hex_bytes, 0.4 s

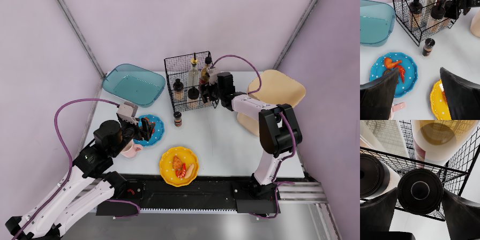R 129 729 602, -38 53 76, 89 0 45, 71. L -158 598 350, 42 28 86, 91 -11 -41, 70. Camera 849, -2 86 51, 100 3 0

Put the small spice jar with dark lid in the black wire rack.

89B7EA71B8067F98042D071C87DA357816FC89F2E4
